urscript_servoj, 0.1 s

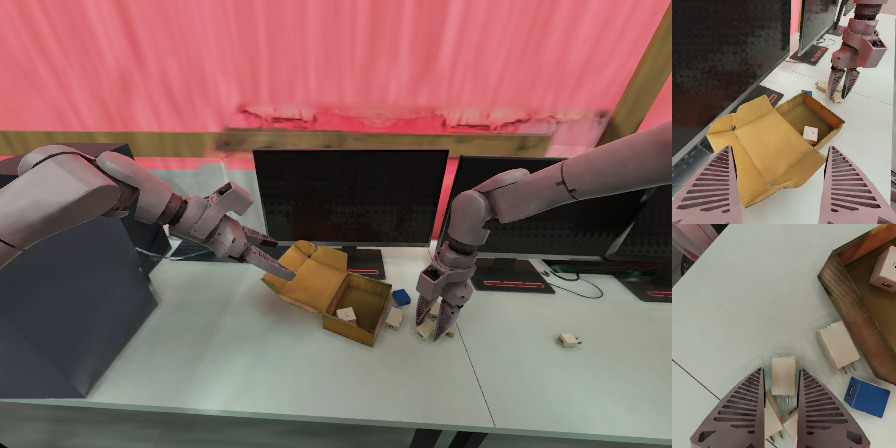R joints 62 -37 -146 -89 28 6 51, 489 -201 21, -9 11 -99, 80 60 0, 45. L joints 24 68 15 -118 -41 56 -52, 535 163 196, 34 -62 -71, -88 -48 0, 119. Base. Camera 49 24 607, 84 2 -54, 3 -100 1
servoj([1.0786, -0.6468, -2.5458, -1.5620, 0.4948, 0.1100, 0.8835]) # right
rq_move(159) # right
servoj([0.4242, 1.1809, 0.2570, -2.0577, -0.7149, 0.9800, -0.9077]) # left
rq_move(3) # left
set_base([0.000, 0.000, 0.0000])

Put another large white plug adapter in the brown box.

servoj([1.0756, -0.6440, -2.5456, -1.5613, 0.4947, 0.1100, 0.8823]) # right
rq_move(255) # right
set_base([0.000, 0.000, 0.0002])
